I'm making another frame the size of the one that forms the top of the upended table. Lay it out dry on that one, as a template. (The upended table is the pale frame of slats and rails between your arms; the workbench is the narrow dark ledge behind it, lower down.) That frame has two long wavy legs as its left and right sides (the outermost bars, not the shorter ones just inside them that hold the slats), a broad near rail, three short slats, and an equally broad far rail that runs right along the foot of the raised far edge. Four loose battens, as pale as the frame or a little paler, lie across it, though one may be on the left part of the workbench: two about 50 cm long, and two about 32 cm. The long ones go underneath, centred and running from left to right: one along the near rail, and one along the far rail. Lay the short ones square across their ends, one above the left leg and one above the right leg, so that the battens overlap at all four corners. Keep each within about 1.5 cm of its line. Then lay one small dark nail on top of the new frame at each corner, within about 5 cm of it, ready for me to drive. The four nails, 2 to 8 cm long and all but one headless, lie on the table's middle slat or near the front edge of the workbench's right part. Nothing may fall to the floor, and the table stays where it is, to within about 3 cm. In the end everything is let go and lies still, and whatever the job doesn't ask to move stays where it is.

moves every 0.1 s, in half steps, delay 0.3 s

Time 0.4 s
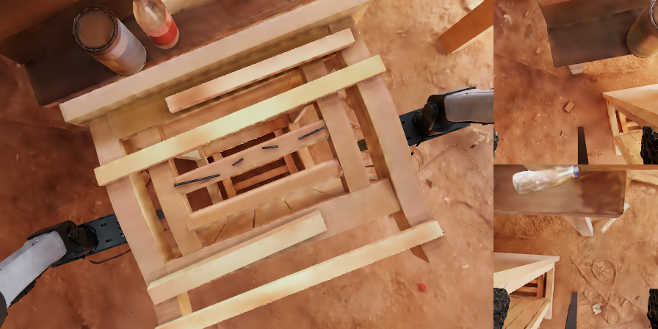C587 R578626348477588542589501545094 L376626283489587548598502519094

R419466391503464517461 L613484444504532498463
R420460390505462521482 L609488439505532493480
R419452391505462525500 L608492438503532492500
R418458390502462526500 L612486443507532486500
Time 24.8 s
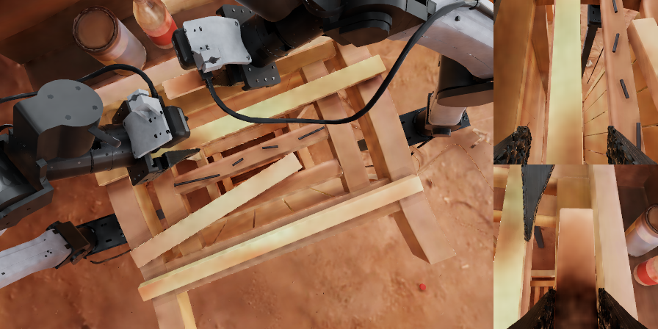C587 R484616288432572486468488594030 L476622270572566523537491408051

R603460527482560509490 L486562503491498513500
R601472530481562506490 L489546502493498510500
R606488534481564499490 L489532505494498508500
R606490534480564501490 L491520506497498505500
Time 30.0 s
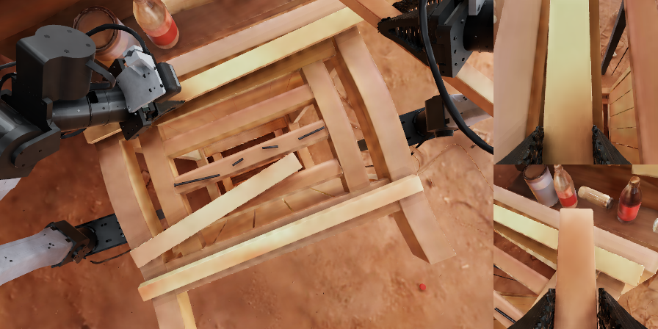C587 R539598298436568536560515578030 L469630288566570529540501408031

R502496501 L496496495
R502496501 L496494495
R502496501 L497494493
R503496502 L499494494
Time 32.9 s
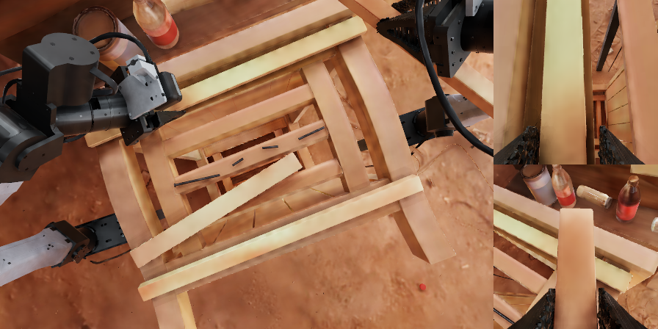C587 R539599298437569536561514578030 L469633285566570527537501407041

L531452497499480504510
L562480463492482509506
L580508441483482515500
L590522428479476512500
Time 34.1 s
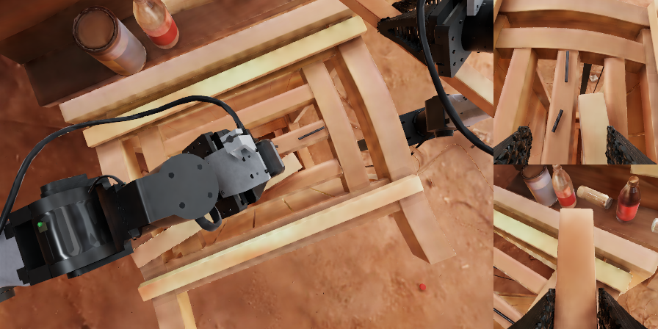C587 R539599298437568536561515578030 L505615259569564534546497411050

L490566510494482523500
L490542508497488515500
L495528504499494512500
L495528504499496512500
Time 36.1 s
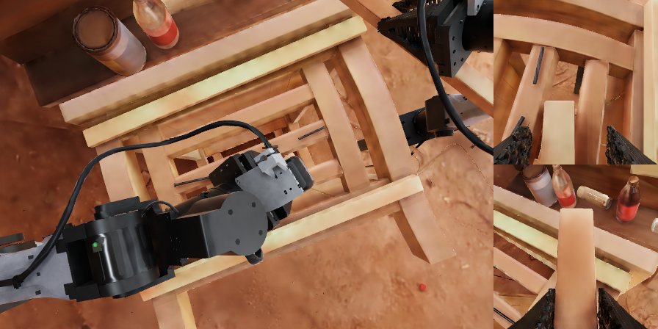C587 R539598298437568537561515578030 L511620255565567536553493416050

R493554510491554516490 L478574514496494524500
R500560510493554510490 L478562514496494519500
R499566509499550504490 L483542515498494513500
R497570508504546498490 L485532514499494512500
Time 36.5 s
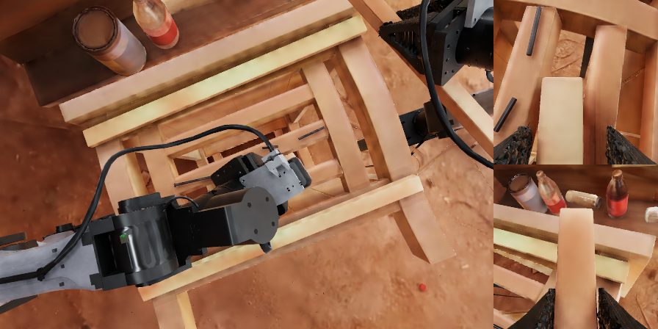C587 R541604298440566545573522565030 L510631255557575534554498416050

R498576506509536487490 L485534514499494512460
R497576505514530480490 L485532514499494512460
R495578504516520472490 L487528513498494511467
R498578503518512466490 L487528513498494511467
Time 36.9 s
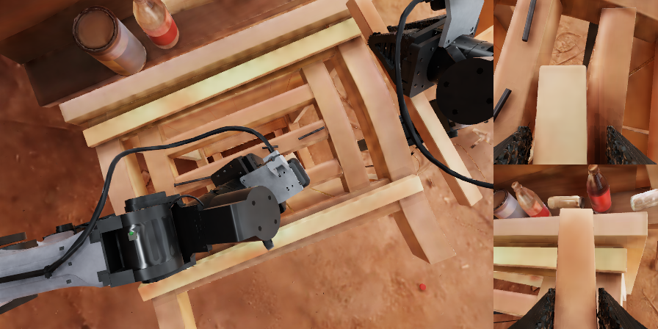C587 R540613298449565557585527545030 L509634255554577534554499416033

R502560504515508471490 L487528513498494511467
R505542503513504477490 L487528513498494511490
R504520505511504488490 L487528513498494511490
R503512507507504493490 L487528513498494511490
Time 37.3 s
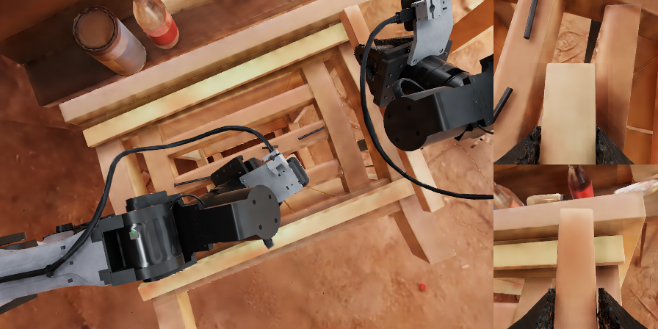C587 R538622298459566563590518539030 L509634255554577534555499416033

R504512505507502493490 L481514499495498514490
R504514505507502493490 L476500486494504520490
R504514505507502490490 L482480480492508519490
R504514505507502490490 L486464474493510514490
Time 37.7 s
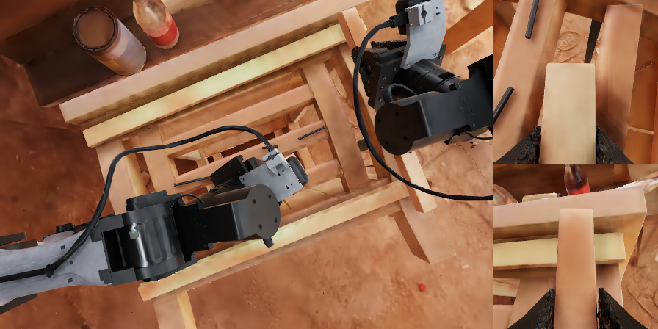C587 R538622298459566563590519539030 L509634255554577534555499417033

R504514505507502490490 L498438474496512502490
R504514505507502490490 L512410479501512488490
R504514505507502490490 L511422481502512487490
R504514505507502490490 L505450482500510490490
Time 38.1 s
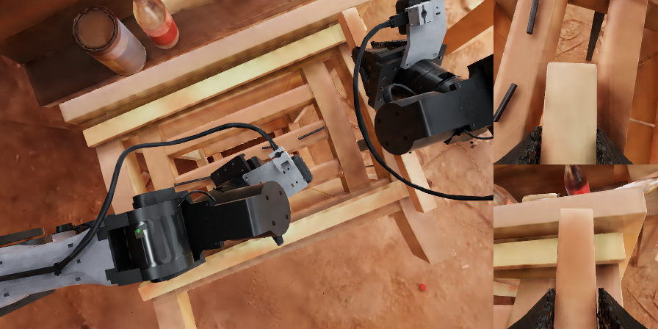C587 R538622298459566563590519538030 L508633255548582532555501417032

R503514502506500492490 L497468491500504493490
R503514502506500492490 L499460502502500487490
R502512501505500493490 L504456501504500483490
R502508501503500495490 L506456499504500483490
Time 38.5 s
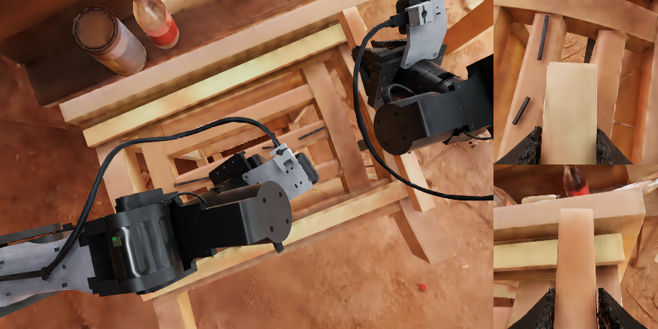C587 R538622299460565564591518538030 L509625255551580533555500416032

R500508500502500494490 L506456499504502483490
R501508498502500494490 L506456499504502483490
R501508498502500494490 L506456499504502483490
R501508498502500494490 L506456499504502483490
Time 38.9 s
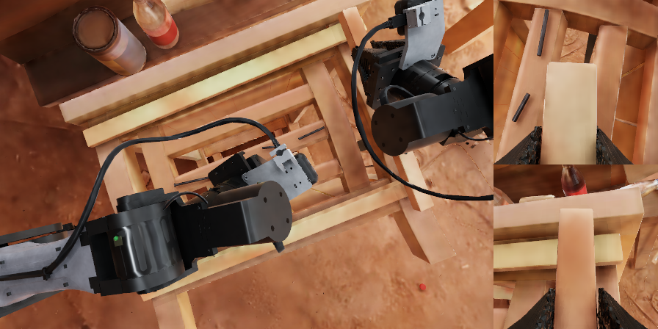C587 R538623299461565565591517538030 L509625255550580533555500416032

R501508498502500494490 L506456499504502483490
R501508498502498494490 L506458499503500485490
R501506498502498494490 L504460498503500485490
R503506499502498494490 L499462497503500488490
R503506499503498495490 L499468497502502489490
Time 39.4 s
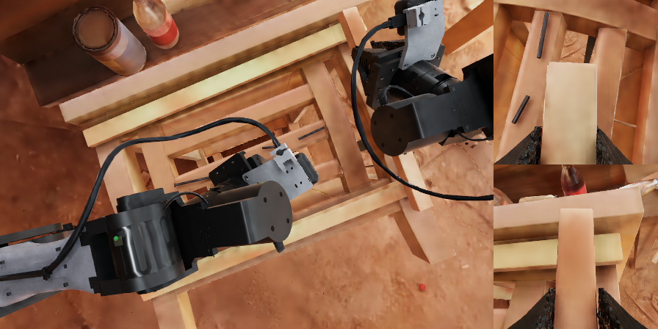C587 R538623299461565565591517538030 L509625255551579533555499416032

R503506499503498495490 L498468496502502489490
R503506499502498494490 L498468496502500489490
R501506498 L497470498501500491490
R501506498 L495470497501500491490
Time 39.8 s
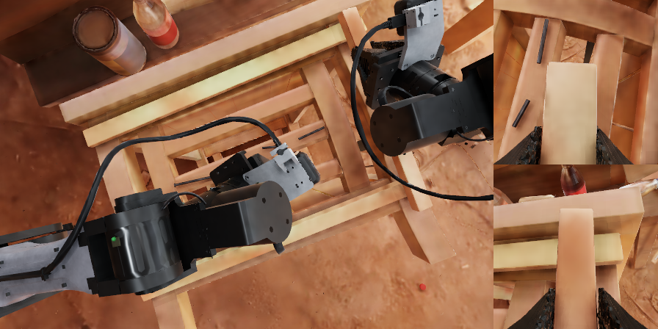C587 R538623299461565565591517538030 L510624256552579533555499416032

R503504499 L495470497501502491490
R503506499 L495470497501502491490
R501506498 L495470497501500491490
R501506498 L496470495501500491490
R501506498 L496470495501502491490
R503504499 L496470495501502491490
R505518506505498486490 L471450504499480480490
R509530511509496477490 L443430512497460466490
R511536512510496475490 L415434517494448467490
R509532508509496477490 L406444520494444469490
R508526506508496481490 L408470522491442477490
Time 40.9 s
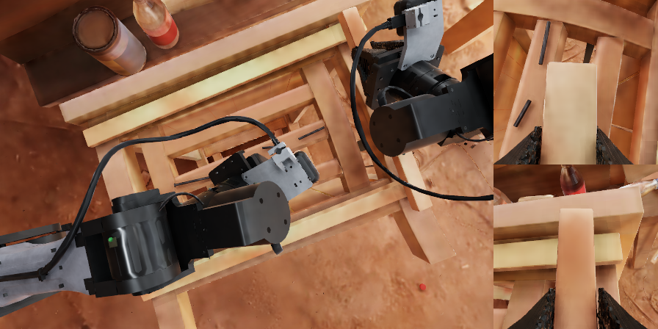C587 R538624299462565565591516538030 L508623256553577534557497418032

R507522505507496483490 L408500522489442488490
R507518505506496485490 L406512520488442492490
R505514506505496486490 L398514518489442495490
R505514503505496486490 L391508517490442493490
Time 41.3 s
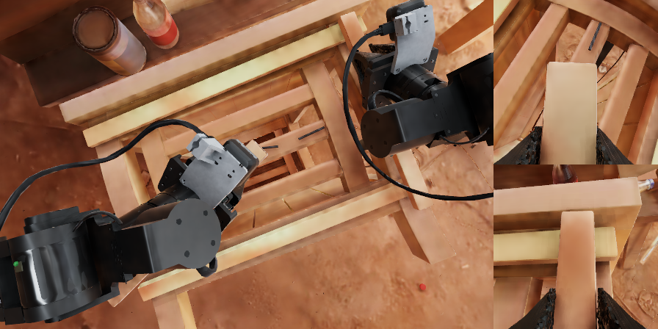C587 R539627300466566567592509538029 L493615258553572545575486435032

R506514502503496488490 L388504515493442493490
R506514502503496488521 L388504515494442491490
R505514503505496486521 L389508516495442494490
R498480499501492498518 L389510516495442494490
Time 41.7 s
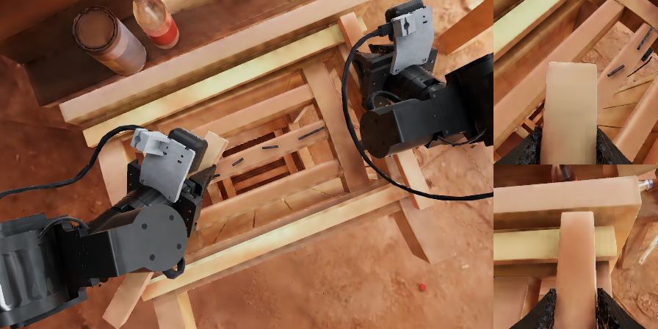C587 R539628300466566567592509538028 L479616260544572553588479457032

R488446492497488512500 L389510516497442493490
R484428481491476516500 L388512515497444493490
R480428472488466514500 L387510512499444494490
R485450465492454502500 L388508515499444494490
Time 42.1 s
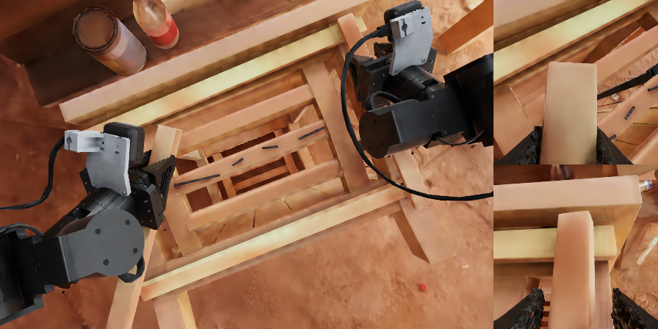C587 R539627300465566567592508539048 L465615262534571561594471482032

R487464462493444495500 L390508512501444496490
R490476462496440492500 L392512513501444498490
R488480460497438493500 L393512511503448499490
R485482458498436496474 L408522510503456507490
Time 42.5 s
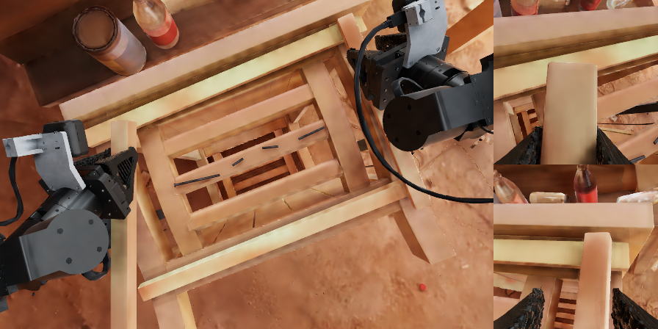C587 R537619297455566560585512550048 L450615264523570568593463506032

R481482453499434497474 L422530507500464514490
R479486449500434500487 L457550507496474524490
R477486445499432502500 L484566509490484532490
R476486443499430504500 L493556507492490529490
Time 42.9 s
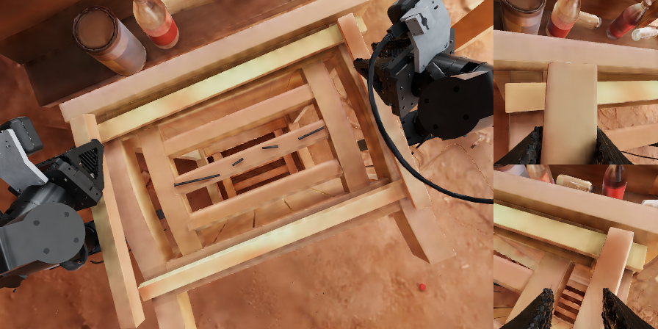C587 R538616293445569547570507571029 L437616266510569572587459527032

R475484441500430507500 L491538506494492523490
R475484437500428510500 L484518501499494516490
R472482435501428513500 L482508502501494513490
R471482432500428514500 L483508500500496514490
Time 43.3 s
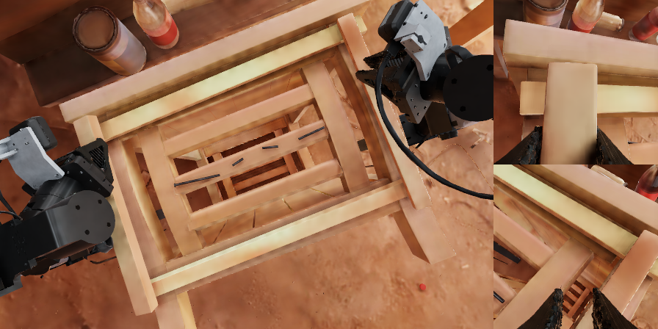C587 R537616288437571531548504588023 L436624267500572569588467534032

R471480432500428517500 L483508500500496514490
R473482430502428518500 L483508500500496514490
R473480430501428520500 L483508500500496514490
R470480431503428521500 L483508500500496514490
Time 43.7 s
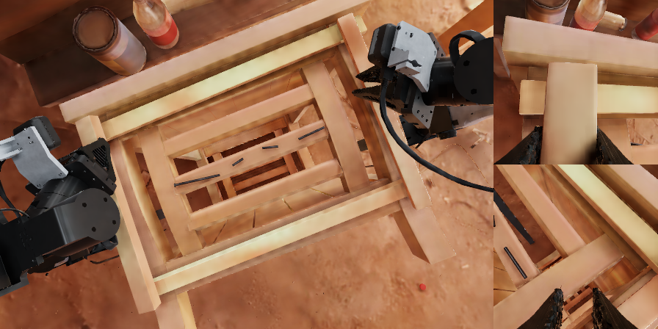C587 R537618282432572514521501598023 L436624267499572569588467535032

R470480431503426521500 L483508500500496514490
R466486433503428521500 L484506501501498513490
R462492435501430520500 L487504501500498510490
R460498441500436517500 L491504499500500507490
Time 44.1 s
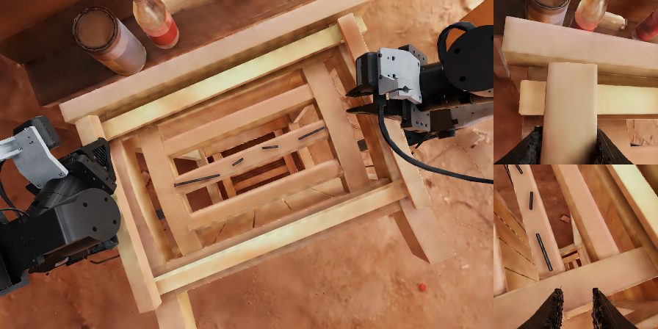C587 R535621277431572497494499600023 L436624267498572569588468536032

R459502447500442514500 L493504500
R453514456497454508500 L496504499
R448522462496464502500 L496504499
R458512469495474504500 L496504499
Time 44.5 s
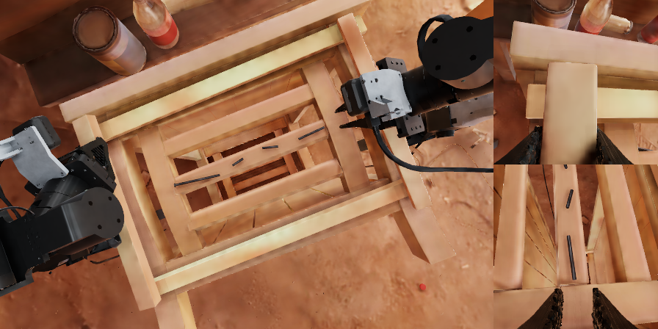C587 R533624272434573481468496595023 L435625267496572569588470536032

R470498472492480509500 L496504499
R489482485494490513500 L496504499
R499478494497496512500 L496504499
R499478494498496511500 L497504501
